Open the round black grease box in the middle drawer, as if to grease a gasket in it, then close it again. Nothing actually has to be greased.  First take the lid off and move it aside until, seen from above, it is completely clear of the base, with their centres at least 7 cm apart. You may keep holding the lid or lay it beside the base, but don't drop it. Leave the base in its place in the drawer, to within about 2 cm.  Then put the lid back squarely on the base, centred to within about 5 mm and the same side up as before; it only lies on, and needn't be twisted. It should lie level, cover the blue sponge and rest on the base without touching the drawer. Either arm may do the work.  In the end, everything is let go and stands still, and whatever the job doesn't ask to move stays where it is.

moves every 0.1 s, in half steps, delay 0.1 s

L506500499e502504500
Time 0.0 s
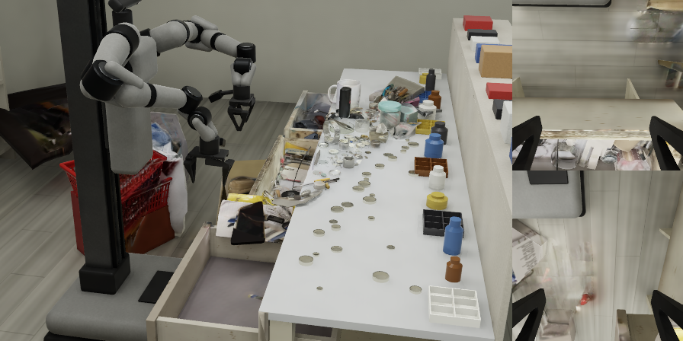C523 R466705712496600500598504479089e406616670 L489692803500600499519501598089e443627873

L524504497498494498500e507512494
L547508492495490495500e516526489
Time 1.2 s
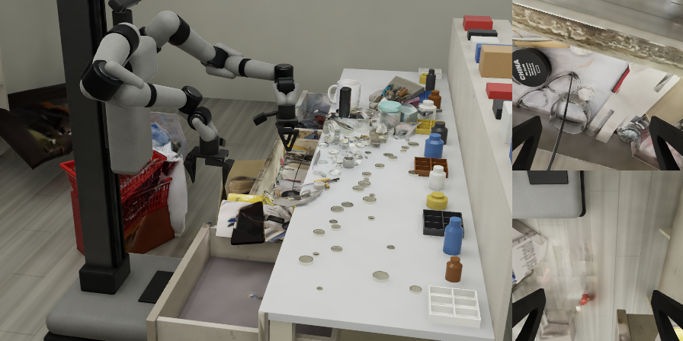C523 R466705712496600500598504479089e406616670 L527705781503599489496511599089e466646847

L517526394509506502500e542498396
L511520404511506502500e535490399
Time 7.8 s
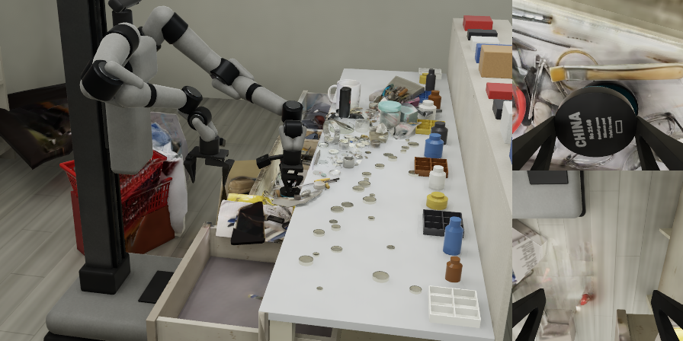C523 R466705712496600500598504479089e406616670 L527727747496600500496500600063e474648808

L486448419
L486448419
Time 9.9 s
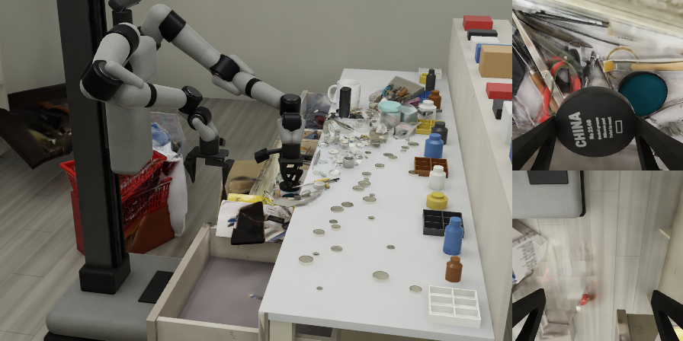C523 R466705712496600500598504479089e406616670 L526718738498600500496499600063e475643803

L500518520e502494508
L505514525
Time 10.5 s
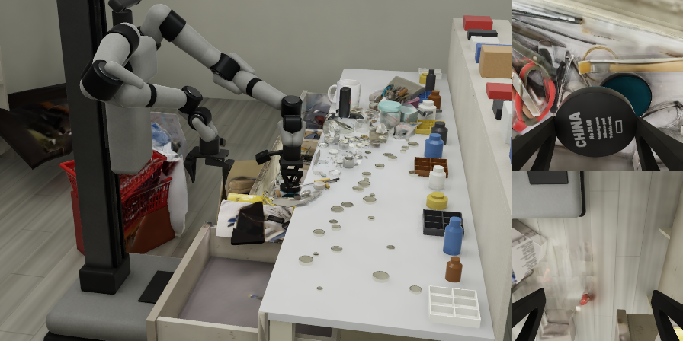C523 R466705712496600500598504479089e406616670 L527722744497600500497500600063e475643806

L502520520
L501520516
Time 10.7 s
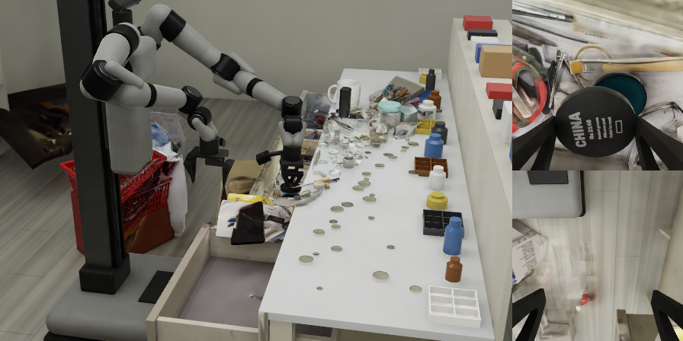C523 R466705712496600500598504479089e406616670 L527724746498600500497500600063e475644807

L500520512
L501518514
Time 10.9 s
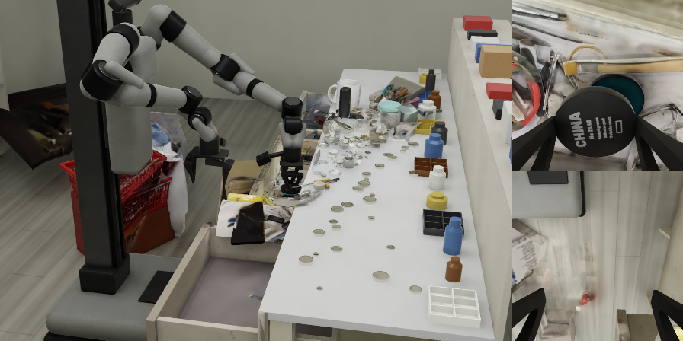C523 R466705712496600500598504479089e406616670 L527725747498600500497500600063e475644807

L501516514
L500514512
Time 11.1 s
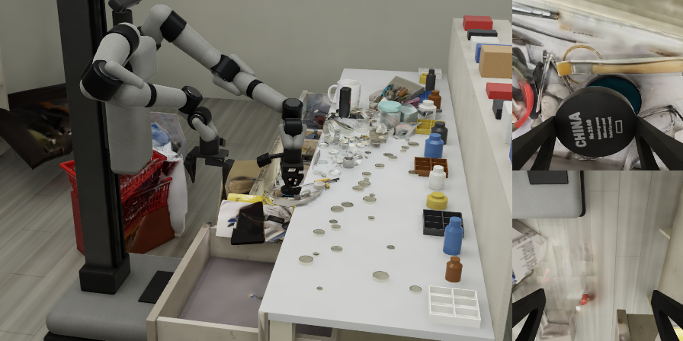C523 R466705712496600500598504479089e406616670 L528726748498600500497500600063e475644808

L500516512
L500516512
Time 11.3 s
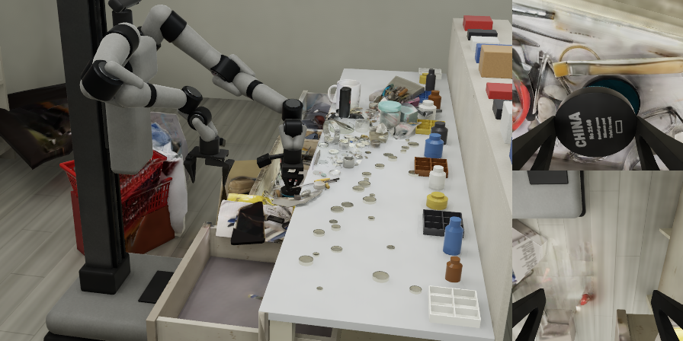C523 R466705712496600500598504479089e406616670 L528727749498600500497500600063e475645808

L500514510
L500512510
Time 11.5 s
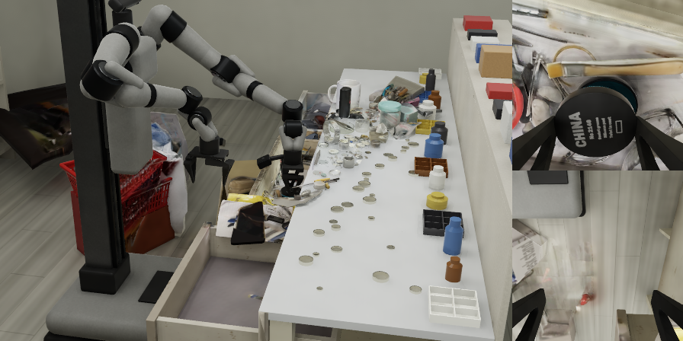C523 R466705712496600500598504479089e406616670 L528729750498600500497500600063e475645808

L500510508
L499508506
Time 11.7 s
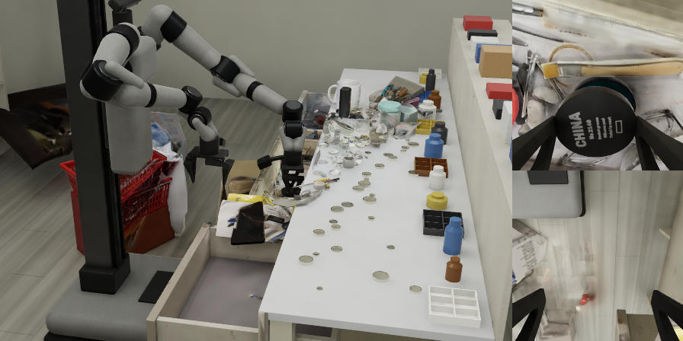C523 R466705712496600500598504479089e406616670 L528729750498600500497500600063e475645808

L501510506
L499512504
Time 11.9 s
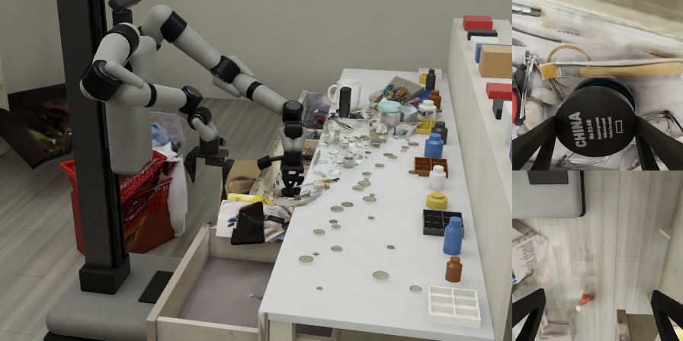C523 R466705712496600500598504479089e406616670 L528729751498600500497500600063e475645808

L496514503
L495514495
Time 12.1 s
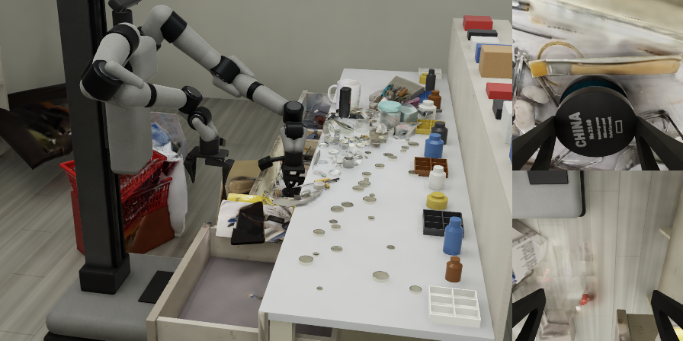C523 R466705712496600500598504479089e406616670 L529731752498600501497499600063e475646808

L497514495
L495514495
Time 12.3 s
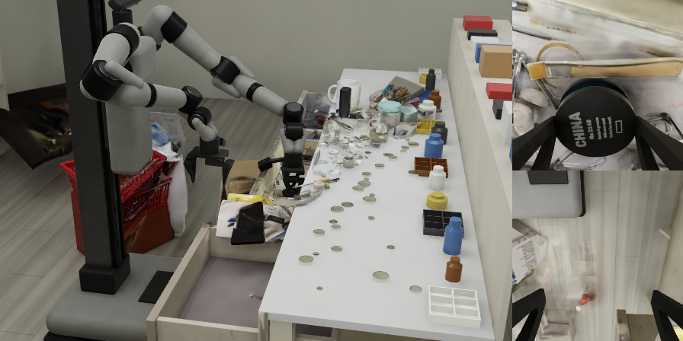C523 R466705712496600500598504479089e406616670 L529732752498600501497499600063e475646807

L495510495
L495508495
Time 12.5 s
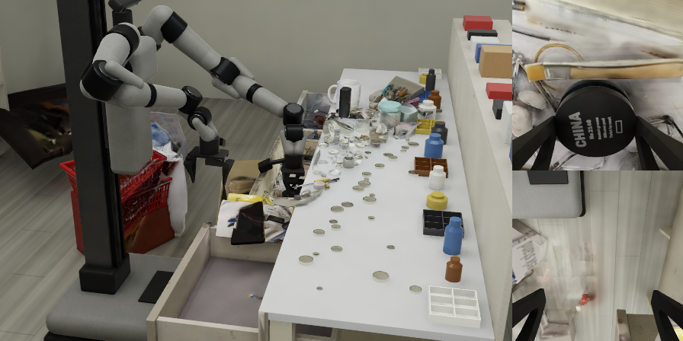C523 R466705712496600500598504479089e406616670 L529733752498600501497499600063e475646806

L495506497
L495506497
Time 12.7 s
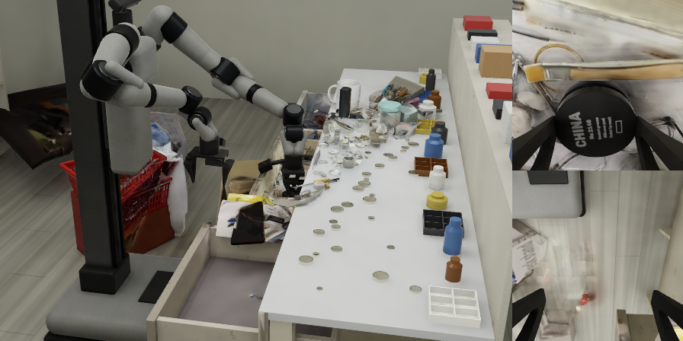C523 R466705712496600500598504479089e406616670 L529733752498600501497499600063e475647806

L495504497
L495504497
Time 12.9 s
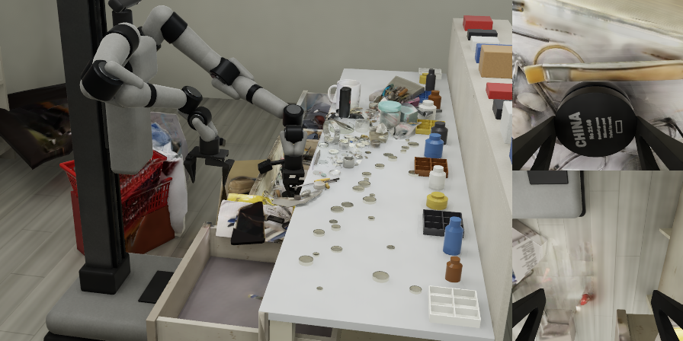C523 R466705712496600500598504479089e406616670 L529733752498600501497499600063e475647806

L495504497
L495504497
L497502496
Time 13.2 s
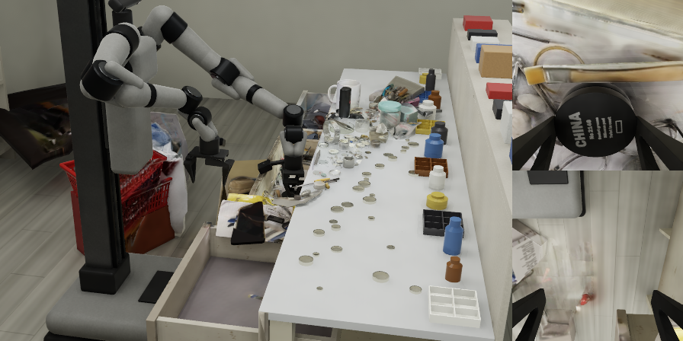C523 R466705712496600500598504479089e406616670 L528733752498600500497500600063e475647806

hold
hold
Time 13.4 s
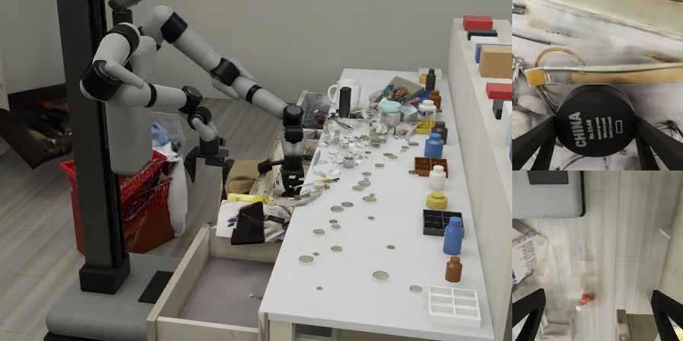C523 R466705712496600500598504479089e406616670 L528733751497600500497500600063e474647806

L500502500500500500520
L500502502500500500520
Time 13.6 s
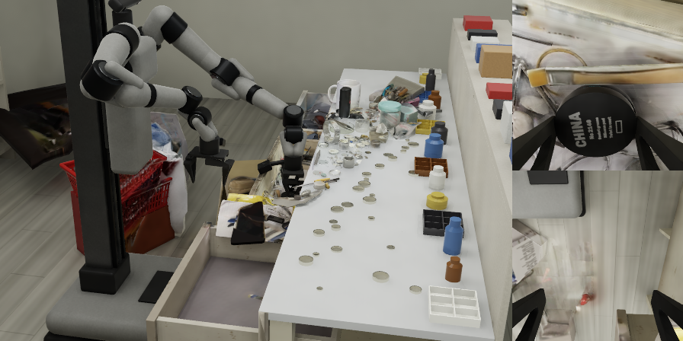C523 R466705712496600500598504479089e406616670 L528734751497600500497500600066e474647806

L500500500500500500515
hold
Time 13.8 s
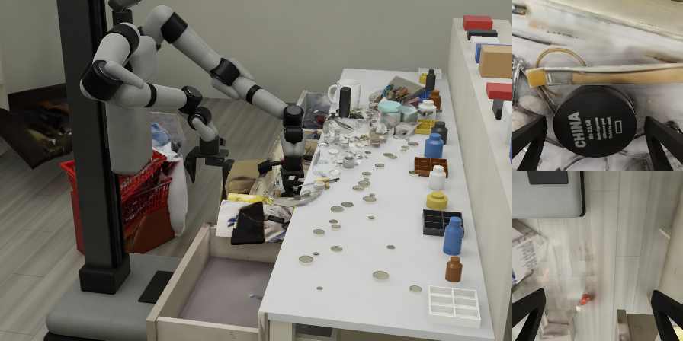C523 R466705712496600500598504479089e406616670 L528734751497600500497500600082e474647806

hold
hold
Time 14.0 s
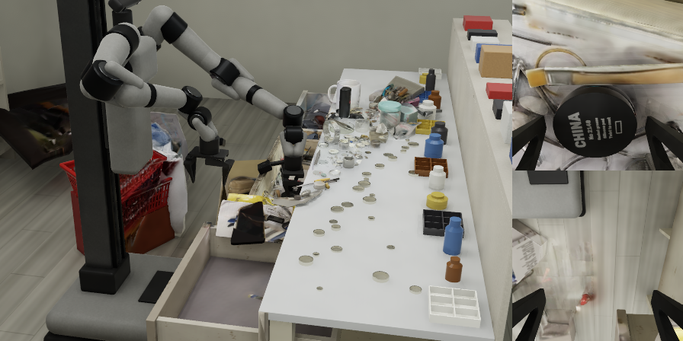C523 R466705712496600500598504479089e406616670 L528734751497600500497500600083e474647806

hold
L500484500
L500470500
L505436505
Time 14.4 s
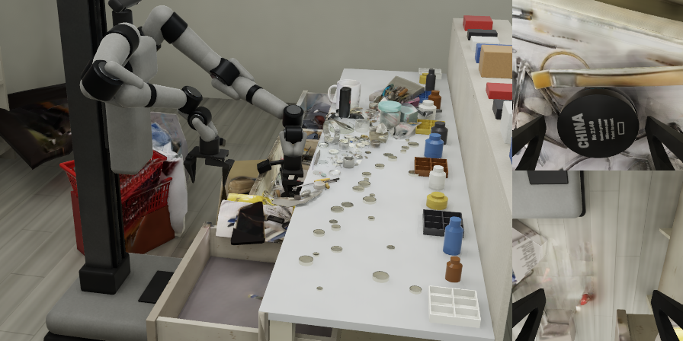C523 R466705712496600500598504479089e406616670 L527732750496600499498501600083e475647807

L514408509
L518398509
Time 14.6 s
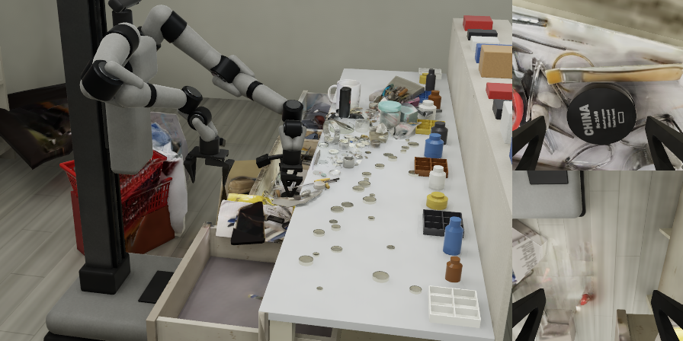C523 R466705712496600500598504479089e406616670 L527726750496600498498502600083e475644810

L520406508
L512448510
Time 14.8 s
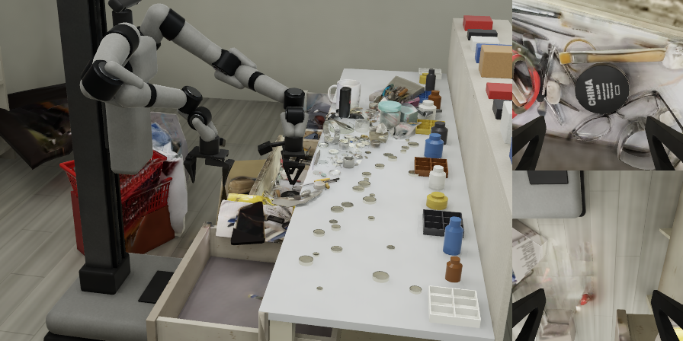C523 R466705712496600500598504479089e406616670 L529713750497600498498502600083e476639813

L506484509
L500502508
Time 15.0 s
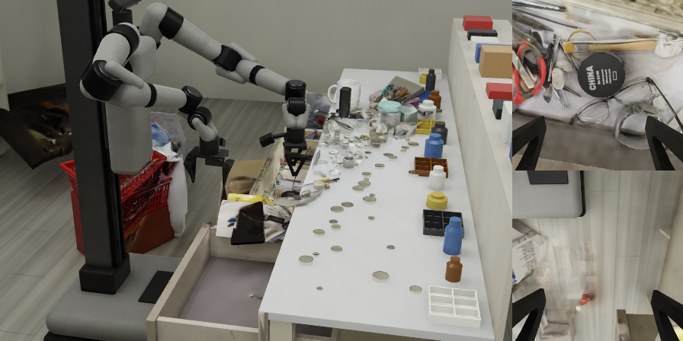C523 R466705712496600500598504479089e406616670 L530710750498600498498502600083e476637813

L497504507
L497504507
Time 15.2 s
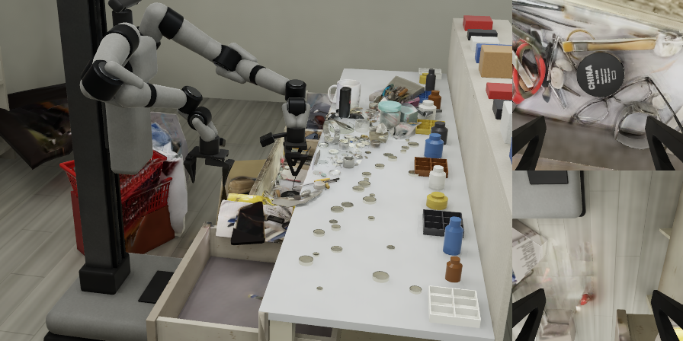C523 R466705712496600500598504479089e406616670 L530710750498600498498502600083e476637814

L499504504
L499504504
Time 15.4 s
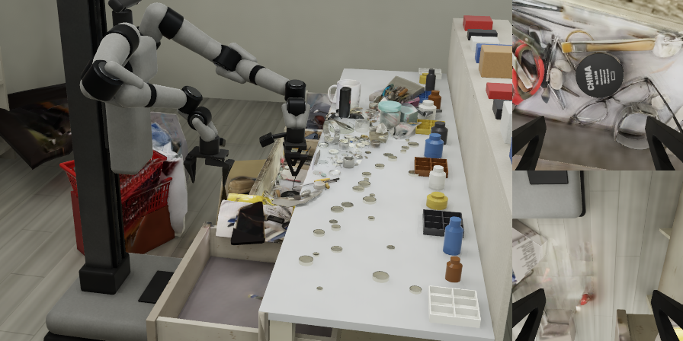C523 R466705712496600500598504479089e406616670 L530711751498600499498501600083e476637814

hold
hold
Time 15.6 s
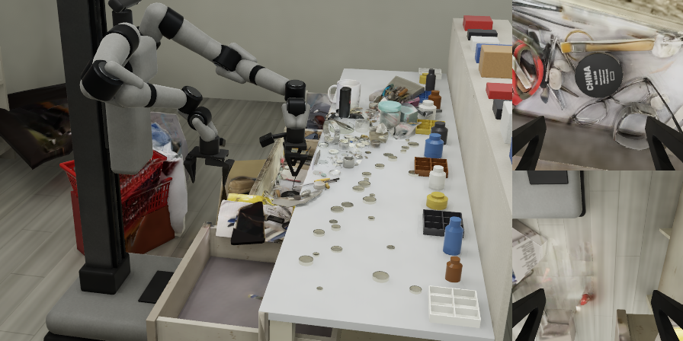C523 R466705712496600500598504479089e406616670 L530711751498600499498501600083e476637814

hold
hold
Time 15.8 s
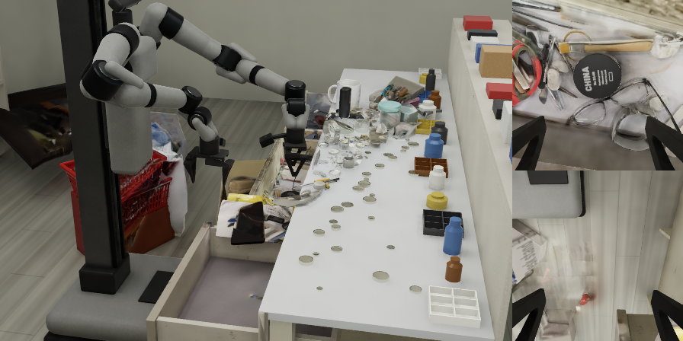C523 R466705712496600500598504479089e406616670 L530711751498600500498500600083e476637814

hold
hold
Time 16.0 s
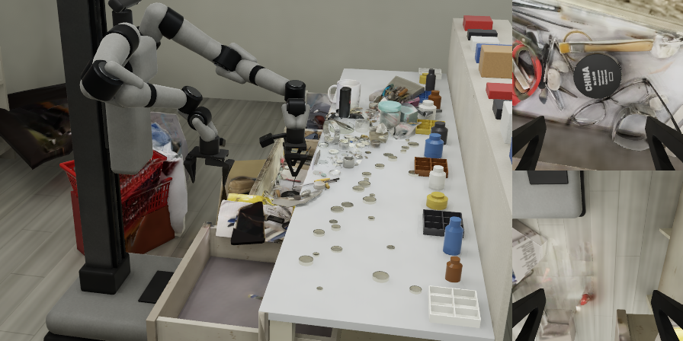C523 R466705712496600500598504479089e406616670 L530711751498600500498500600083e476637814

hold
hold
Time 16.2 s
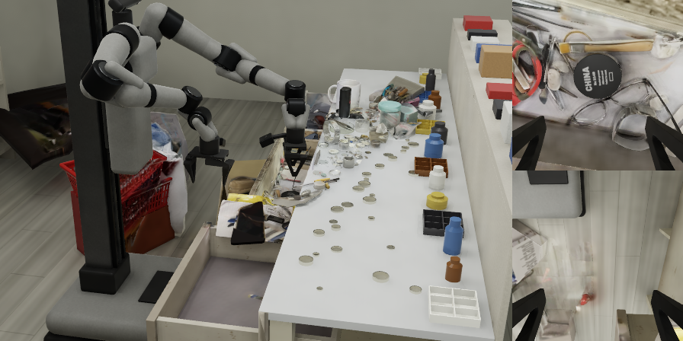C523 R466705712496600500598504479089e406616670 L530711751498600500498500600083e476637814

hold
hold
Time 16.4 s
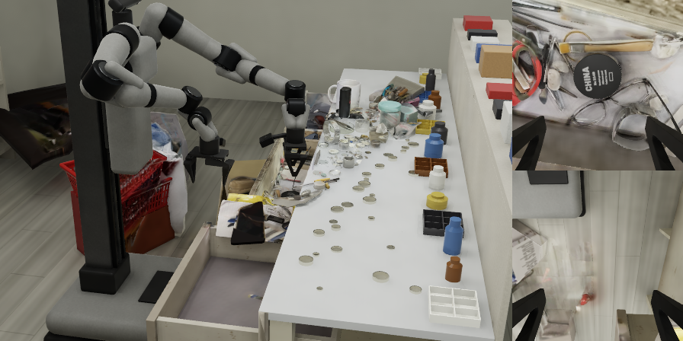C523 R466705712496600500598504479089e406616670 L530711751498600500498500600083e476637814

hold
hold
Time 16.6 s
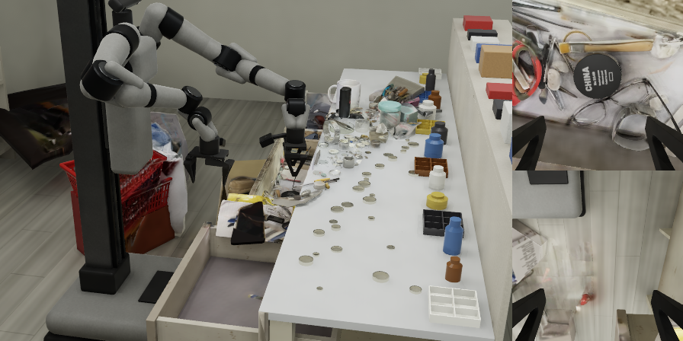C523 R466705712496600500598504479089e406616670 L530711751498600500498500600083e476637814

hold
hold
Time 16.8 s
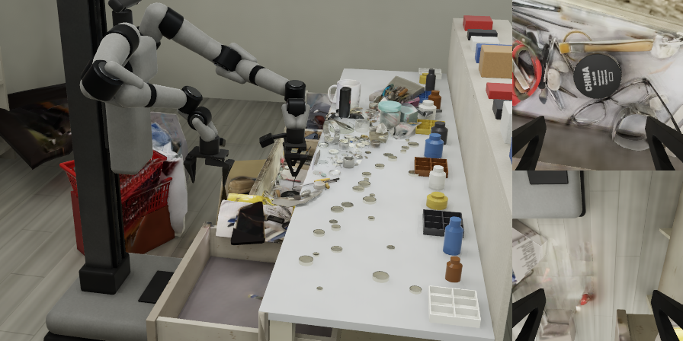C523 R466705712496600500598504479089e406616670 L530711751498600500498500600083e476637814

done
